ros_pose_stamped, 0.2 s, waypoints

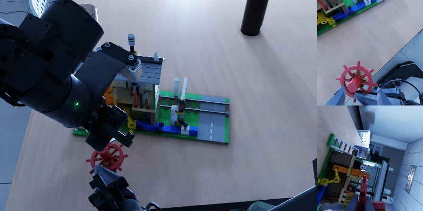R 246 112 132, 88 46 -9, -2 23 97, 7. L 266 92 224, 36 -32 -88, -67 -74 0, 33. Camera -55 22 601, 70 -2 -72, -3 -100 0
right_pose: {position: {x: 0.2457, y: 0.1120, z: 0.1324}, orientation: {x: 0.312, y: 0.670, z: 0.537, w: 0.407}}
right_gripper: {position: 0.0071}
left_pose: {position: {x: 0.2665, y: 0.0915, z: 0.2243}, orientation: {x: 0.904, y: -0.349, z: 0.232, w: 0.089}}
left_gripper: {position: 0.0334}

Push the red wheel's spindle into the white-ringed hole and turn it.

right_pose: {position: {x: 0.2393, y: 0.0981, z: 0.1476}, orientation: {x: 0.268, y: 0.663, z: 0.535, w: 0.450}}
right_gripper: {position: 0.0000}
left_pose: {position: {x: 0.2483, y: 0.0937, z: 0.2248}, orientation: {x: 0.899, y: -0.377, z: 0.194, w: 0.112}}
left_gripper: {position: 0.0340}
